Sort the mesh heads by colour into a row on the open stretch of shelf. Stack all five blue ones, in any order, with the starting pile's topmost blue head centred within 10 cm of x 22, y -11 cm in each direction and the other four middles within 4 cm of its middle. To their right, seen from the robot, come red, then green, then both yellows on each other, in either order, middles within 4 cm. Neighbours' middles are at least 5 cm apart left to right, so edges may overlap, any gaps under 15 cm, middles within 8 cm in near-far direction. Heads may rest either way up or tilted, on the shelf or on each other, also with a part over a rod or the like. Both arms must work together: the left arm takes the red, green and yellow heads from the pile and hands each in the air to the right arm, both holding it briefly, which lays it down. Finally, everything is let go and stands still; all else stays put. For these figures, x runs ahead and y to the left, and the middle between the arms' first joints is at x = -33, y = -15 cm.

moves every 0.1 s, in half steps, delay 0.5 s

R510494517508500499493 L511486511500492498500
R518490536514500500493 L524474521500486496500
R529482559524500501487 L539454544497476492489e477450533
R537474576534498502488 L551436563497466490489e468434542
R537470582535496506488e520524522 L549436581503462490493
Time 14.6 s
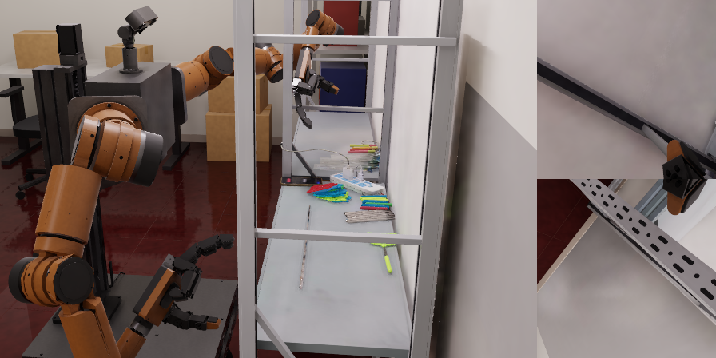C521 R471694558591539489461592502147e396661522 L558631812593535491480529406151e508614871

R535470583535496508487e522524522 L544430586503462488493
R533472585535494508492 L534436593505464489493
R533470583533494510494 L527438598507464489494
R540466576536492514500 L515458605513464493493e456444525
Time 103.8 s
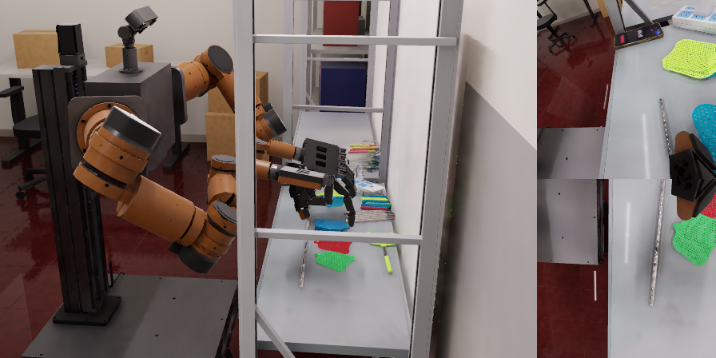C521 R534684651500600500430500572112e470661593 L549701737489591539588491546096e486665796

L499514490
hold
L498500500500502500526
L494500501500502500526
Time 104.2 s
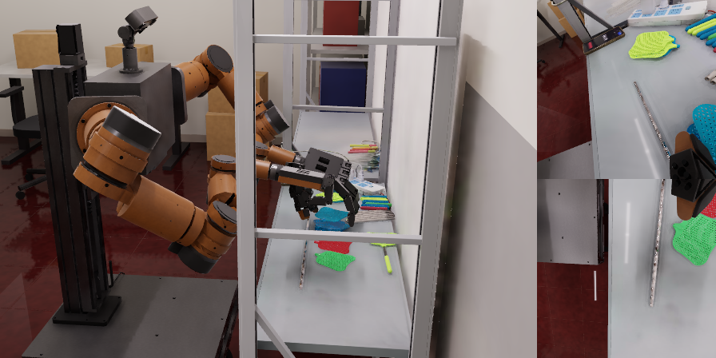C521 R534684651500600500430500572112e470661593 L550706722498590543597491523096e487664796

L496500500500500500507
hold
hold
hold
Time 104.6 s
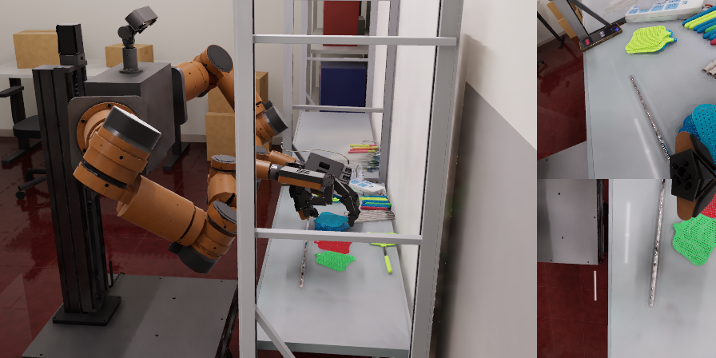C521 R534684651500600500430500572112e470661593 L550708720499590543597491522114e487664795

L500476502
L500450502500498498500
L508448533494478497500
L515452565490460497500
L519476578490452497500
L519498584489446495500
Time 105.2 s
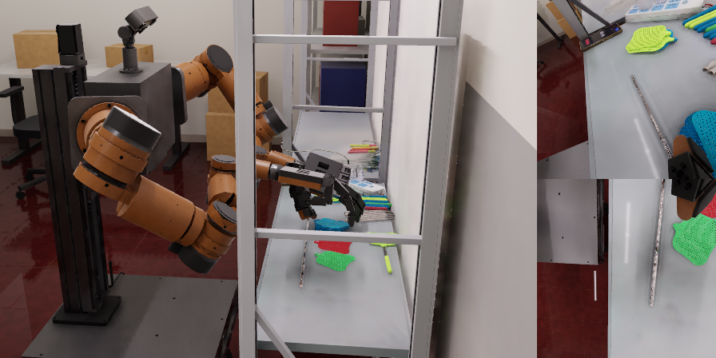C521 R534684651500600500430500572112e470661593 L549704721499590543597490523122e487664795

L519506586489446495505
L519508586489446495505
L520506588489446495500
L520504588489446495500
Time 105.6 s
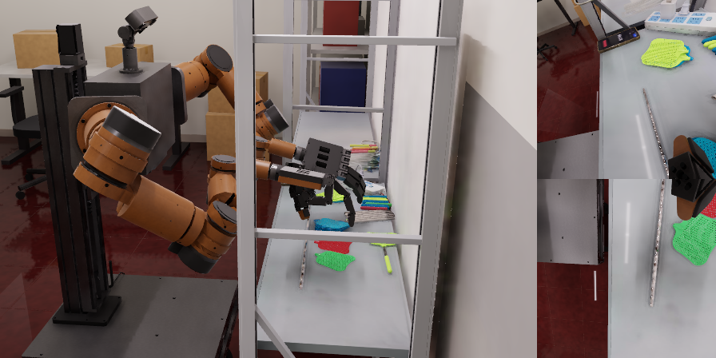C521 R534684651500600500430500572112e470661593 L552696733490593536587491548122e487663793

L520504588489446495500
L519502584489450495500
L515500561492464497500
L510500539494476499500
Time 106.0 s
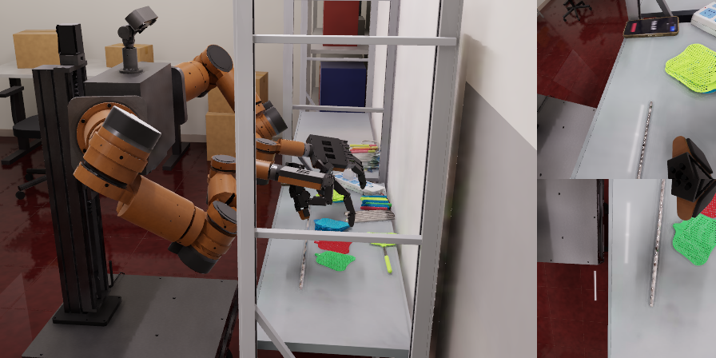C521 R534684651500600500430500572112e470661593 L557698756481596519553494584127e486662790

L504500520498488500500
L500500504
hold
hold
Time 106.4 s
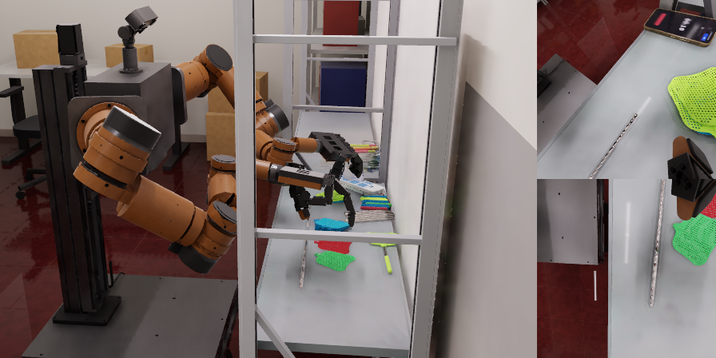C521 R534684651500600500430500572112e470661593 L561698770480598506525499597127e488660788

hold
L489508511503496508500
L476516523504494516500
L460528537507492527500
